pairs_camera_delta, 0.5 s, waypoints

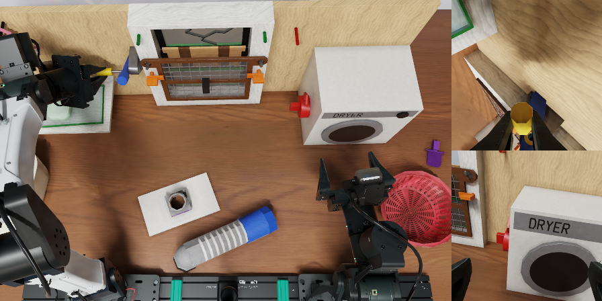R 239 22 755, -11 -92 39, 99 -14 -6, 91. L -267 -165 814, 44 -37 81, -3 -91 -40, 15. Camera 914, 0 -33 -94

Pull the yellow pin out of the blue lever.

R: position x=+0 y=+0 z=+0 | L: position x=-5 y=-7 z=-6 rotation rx=+1.9 ry=+0.4 rz=+1.0 grip=-2
